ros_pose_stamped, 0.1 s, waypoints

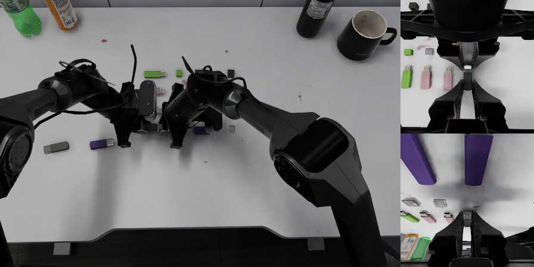R 348 62 15, 1 43 -90, -100 0 -1, 16. L 348 109 20, 0 -42 -91, -100 0 0, 18. Camera 0 -1 852, 37 -2 -93, 0 -100 2
right_pose: {position: {x: 0.3484, y: 0.0616, z: 0.0153}, orientation: {x: -0.689, y: 0.690, z: 0.151, w: 0.159}}
right_gripper: {position: 0.0163}
left_pose: {position: {x: 0.3479, y: 0.1088, z: 0.0202}, orientation: {x: 0.691, y: -0.689, z: 0.155, w: 0.153}}
left_gripper: {position: 0.0178}

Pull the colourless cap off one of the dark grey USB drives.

right_pose: {position: {x: 0.3462, y: 0.0484, z: 0.0153}, orientation: {x: -0.687, y: 0.693, z: 0.155, w: 0.155}}
right_gripper: {position: 0.0007}
left_pose: {position: {x: 0.3470, y: 0.1090, z: 0.0202}, orientation: {x: 0.691, y: -0.691, z: 0.149, w: 0.154}}
left_gripper: {position: 0.0079}
